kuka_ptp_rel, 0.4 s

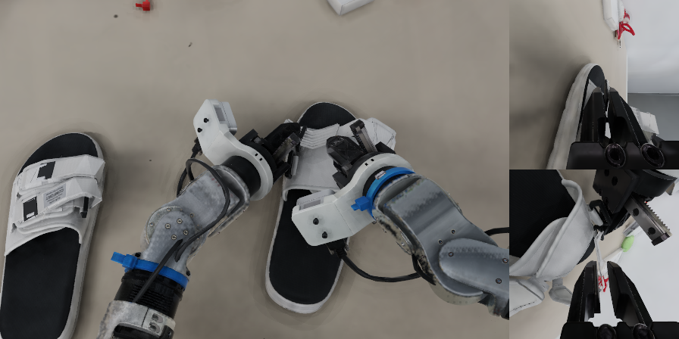R joints -69 -59 69 -18 -23 34 36, 386 -91 92, 76 25 -60, 46 45 77, 12. L joints -58 6 -14 45 -93 26 15, 439 -47 50, 69 -62 -38, 9 -44 89, 2. Camera 83 28 661, 45 -4 -89, -8 -100 0

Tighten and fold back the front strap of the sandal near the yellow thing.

R: PTP_REL {A1 14.01, A2 -1.44, A3 -14.11, A4 -14.06, A5 12.28, A6 13.74, A7 -8.45}
R: GRIP(16.2)
L: GRIP(0.0)
